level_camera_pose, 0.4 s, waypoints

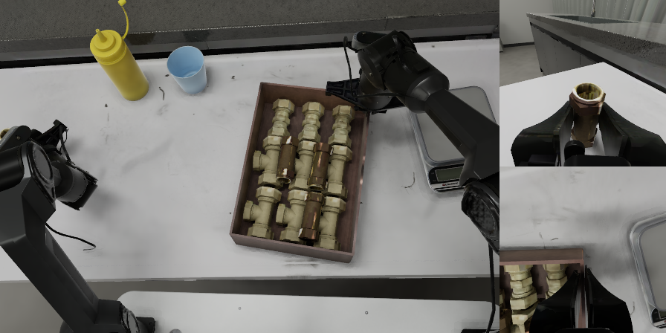R 138 770 404, 3 98 17, 98 0 -19, 4. L -556 793 378, -79 27 55, 57 0 82, 28. Camera 845, -10 93 36, 99 11 0
R534693351503598517598500481004 L361698345421527555557500582028

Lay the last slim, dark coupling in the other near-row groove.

R535693351504599517598499481000 L361679343421528555557500582000
